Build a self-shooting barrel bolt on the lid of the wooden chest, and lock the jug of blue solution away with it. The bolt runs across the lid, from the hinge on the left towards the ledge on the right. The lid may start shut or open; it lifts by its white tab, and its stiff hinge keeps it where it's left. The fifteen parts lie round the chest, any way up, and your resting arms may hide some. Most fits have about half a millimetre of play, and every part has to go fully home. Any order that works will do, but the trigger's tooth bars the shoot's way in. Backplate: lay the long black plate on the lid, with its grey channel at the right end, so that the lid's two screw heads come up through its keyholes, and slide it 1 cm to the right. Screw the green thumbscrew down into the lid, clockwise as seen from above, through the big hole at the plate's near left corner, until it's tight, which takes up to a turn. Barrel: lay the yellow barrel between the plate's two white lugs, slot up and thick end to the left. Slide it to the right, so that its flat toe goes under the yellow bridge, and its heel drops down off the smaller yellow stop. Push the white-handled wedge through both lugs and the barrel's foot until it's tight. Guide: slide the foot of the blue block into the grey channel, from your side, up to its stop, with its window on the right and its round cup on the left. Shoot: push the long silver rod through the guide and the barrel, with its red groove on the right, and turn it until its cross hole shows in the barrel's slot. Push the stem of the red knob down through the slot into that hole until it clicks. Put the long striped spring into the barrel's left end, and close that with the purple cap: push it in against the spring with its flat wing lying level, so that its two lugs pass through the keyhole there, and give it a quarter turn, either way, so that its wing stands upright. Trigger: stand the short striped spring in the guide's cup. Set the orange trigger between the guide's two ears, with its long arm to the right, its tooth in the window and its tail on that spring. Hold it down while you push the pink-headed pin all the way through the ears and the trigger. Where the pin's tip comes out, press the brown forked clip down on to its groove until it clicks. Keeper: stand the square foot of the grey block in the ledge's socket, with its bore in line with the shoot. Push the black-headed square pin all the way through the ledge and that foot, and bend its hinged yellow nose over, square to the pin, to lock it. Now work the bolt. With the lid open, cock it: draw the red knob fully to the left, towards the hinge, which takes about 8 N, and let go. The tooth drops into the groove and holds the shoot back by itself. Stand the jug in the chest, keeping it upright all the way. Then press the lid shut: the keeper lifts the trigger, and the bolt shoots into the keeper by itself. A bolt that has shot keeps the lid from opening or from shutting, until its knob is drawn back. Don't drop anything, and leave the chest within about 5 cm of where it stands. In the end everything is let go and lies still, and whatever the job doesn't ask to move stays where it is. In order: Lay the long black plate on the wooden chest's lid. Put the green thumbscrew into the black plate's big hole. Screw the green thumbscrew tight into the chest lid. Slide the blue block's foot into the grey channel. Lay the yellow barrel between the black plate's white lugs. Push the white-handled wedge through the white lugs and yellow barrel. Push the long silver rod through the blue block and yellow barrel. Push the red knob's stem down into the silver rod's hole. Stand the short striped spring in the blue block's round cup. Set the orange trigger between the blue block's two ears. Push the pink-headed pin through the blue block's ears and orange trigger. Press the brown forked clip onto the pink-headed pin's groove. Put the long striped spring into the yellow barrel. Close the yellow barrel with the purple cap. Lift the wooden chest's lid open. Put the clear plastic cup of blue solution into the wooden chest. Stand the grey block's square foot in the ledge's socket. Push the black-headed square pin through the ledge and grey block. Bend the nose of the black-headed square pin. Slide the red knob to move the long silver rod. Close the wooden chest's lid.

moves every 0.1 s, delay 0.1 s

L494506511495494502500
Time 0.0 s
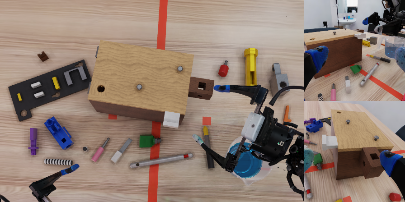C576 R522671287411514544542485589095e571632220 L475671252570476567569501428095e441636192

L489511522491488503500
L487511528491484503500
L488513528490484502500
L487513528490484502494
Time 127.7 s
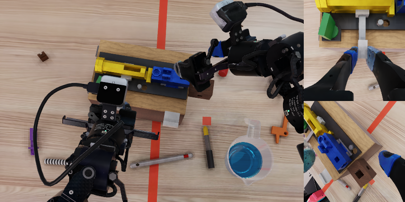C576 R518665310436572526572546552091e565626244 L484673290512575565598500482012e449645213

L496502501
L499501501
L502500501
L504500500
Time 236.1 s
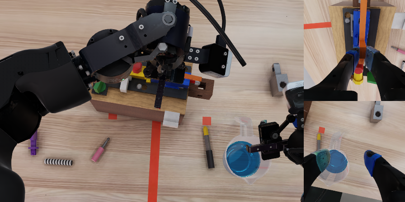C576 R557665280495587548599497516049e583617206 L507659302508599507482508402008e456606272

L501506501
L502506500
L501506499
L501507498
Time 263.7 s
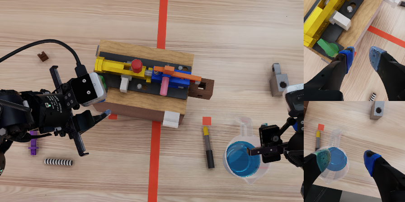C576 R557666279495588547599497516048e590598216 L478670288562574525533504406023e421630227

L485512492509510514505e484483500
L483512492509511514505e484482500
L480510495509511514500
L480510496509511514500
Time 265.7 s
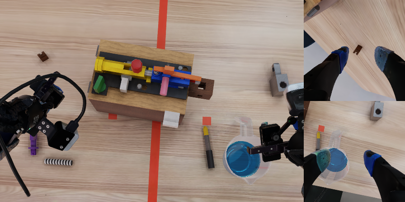C576 R557665279495588548599498515048e590599215 L448683297513587547434543438038e412614235

L486511525506507518500
L487511527506507517500
L489513526504507517500
L491513524503507517500
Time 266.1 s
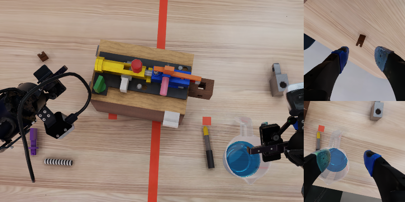C576 R557665279495588548599498515048e590599215 L442688307497585553419529449038e416617242

L495507516503504511500
Re499505497 L496506514502503510500e512511506
Re499505497 L492507514501503512500e513512506
R498502499 L494508513501503510500
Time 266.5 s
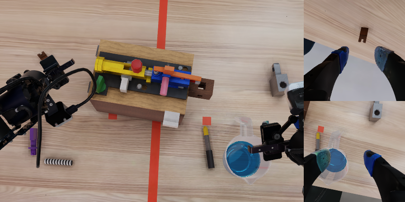C576 R557664280495587548599497515048e590599215 L440689316487581557412517455038e421620246

R499502499 L497508504500502507500
R500499502 L497505505501501507500
R501499502 L496503507501502507500
L495503507501502507500
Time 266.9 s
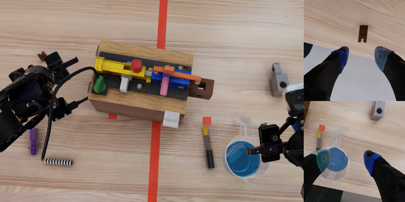C576 R557665279494588548599498516048e590600214 L439692318481580557410509458038e425622249

L495502507501502506500
L496503507501502506500
L496502507501502507500
L498502505501501505500
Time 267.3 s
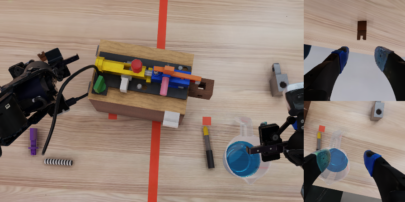C576 R557665279494588547599498516048e590600214 L438693321476578558408502460038e427622251

L499501502
L498501500
L497501499
L497501498
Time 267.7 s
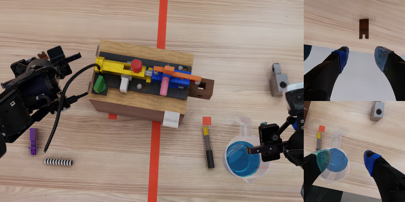C576 R557665279494588547599498516048e590600214 L438693321476578558408501460038e428623252

L498501498
L498502498
L498501499
hold
hold
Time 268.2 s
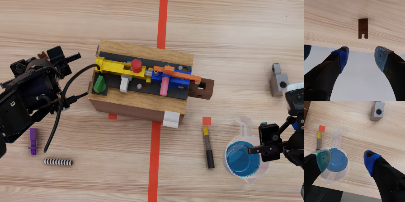C576 R557665279494588547599498516048e590600214 L438693322475577558408501460038e429623253

L497506504
L495512509
L494515511
L497515511
L498514511
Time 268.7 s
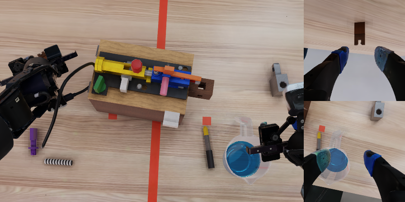C576 R557665279494588547599498516048e590600214 L434699325474577558408500460038e434625254

L498513512
L501508508
L503502504
L504499503
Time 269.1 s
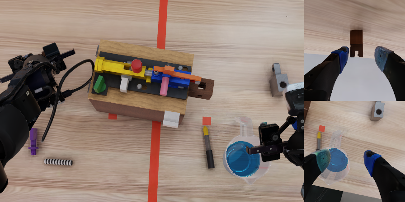C576 R557665279494588547599498516048e590600214 L433702327474577558409500460038e440627257

L503498503500500500462
L501499502500500500462
L502499502500500500476
L501499501500500500484
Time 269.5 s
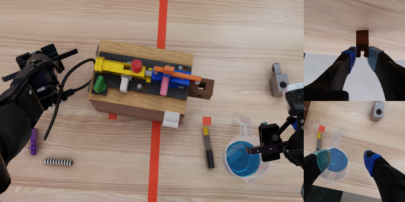C576 R557665279494588547599498516048e590600214 L434702328474577558408500460017e441627257

L501499501500500500484
L499499500500500500484
L500492500
L500485500
L498480501
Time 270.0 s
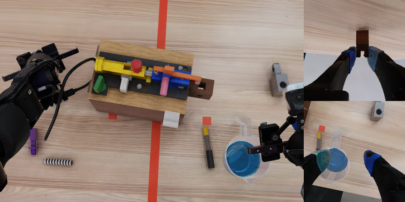C576 R557665279494588547599498516048e590600214 L435700328474578558408499460017e439626257

L495479501
L496487501
L497494501
L498499500
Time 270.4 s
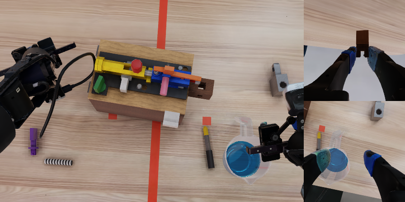C576 R557665279494588547599498516048e590600214 L434695328474577558408499460017e433623256

hold
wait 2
R485496501500502507500 L510499491502500493490
R470492503501503515500 L520497482505501487490
R476492503501502512500 L514501482503501491490
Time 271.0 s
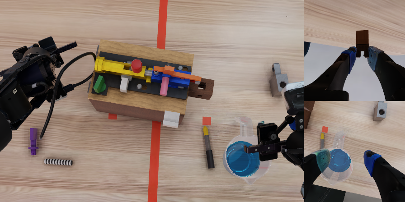C576 R551664280487587548599507514048e589601215 L440692327482576562408510462017e430623254

R477492502501503512500 L510500478502500490490
R470490502500505516500 L514491479506499486490
R464489501500505519500e494522496 L516487475506500484490
R465488502501504519500e492526494 L512488472505500484490
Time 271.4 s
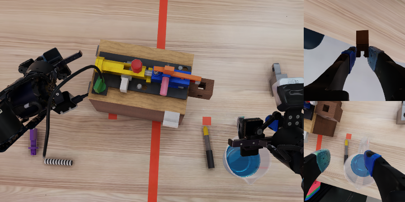C576 R541660281473582551596526509048e588606214 L446688320497573568411529464017e422622246

R465491498499505520500 L508487472505500483490
R466491497498505519500 L506488471504500484490
R467489498500505519495 L505489470504501484490
R468488499500505520495 L506489470504502484490
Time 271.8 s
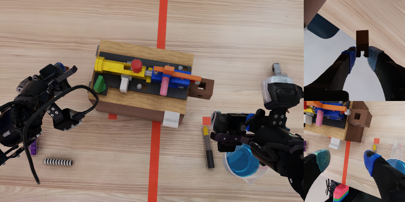C576 R528656281456572553586550504047e584616212 L452681310517565574422554470017e415619236

R468488497499505521494 L505489469503502485490
R468487497499505521500 L507487470503503484490
R468486496499505521500 L511486472503503484490e491489479
R468486496499504521500 L512486474503502485490e494492482
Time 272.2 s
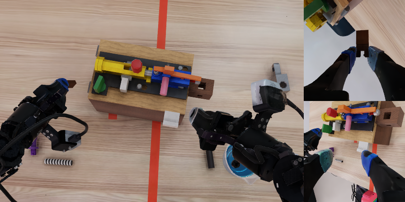C576 R516651281442558557570571498041e575627207 L456674301535553577436574478017e410614229

R469485497499504520500 L517487475503503484490
R471485498499505520500 L519488475503503484490
R472484499499506520495e461522485 L521485480503502484490
R472485499498506520495e458520484 L523485481502502483490
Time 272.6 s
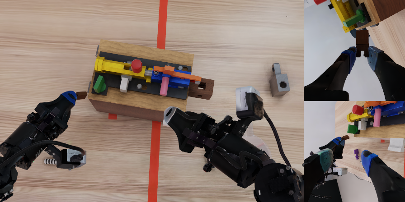C576 R504646280432542560548587494039e564635202 L465666293550538578455588487017e408612224

R471483499498505521500 L523484483502502482490
R472483499498505521500 L523485483501502482490
R483490499499503513500e469507489 L523485486501503482490
R494498499499501505500e475504492 L522485489502503483490
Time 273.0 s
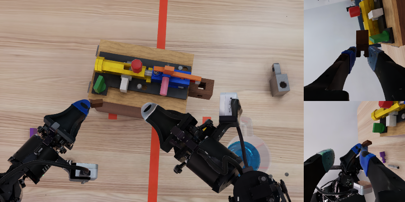C576 R494640279427525563525596492037e552640198 L473658288560520578478597492017e409613223

R500500502 L520484492503504483490
L519484494502505483490
L511491497501503490490
Re483502496 L508492499501502491490e505510493
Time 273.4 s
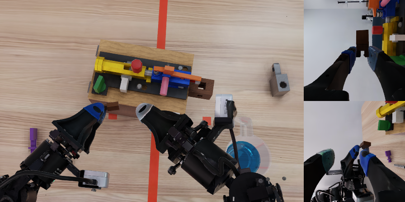C576 R494640280427524564524597492037e546641197 L480651285567504574498600496017e410616222

Re480502495 L508489499502502489490e506511491
L506490498501501489490
L504496497500501493490
R501502499 L502496500501501494490
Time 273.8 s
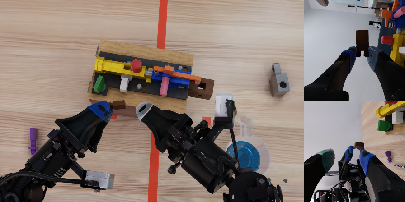C576 R494640280427524564524597491037e542641196 L483647285569493572511599499017e412619221

L502495501501501493490
Re489501498 L502493501501501493490e507510490
Re489501498 L503492501501501493490e508511487
L501495500499500493490
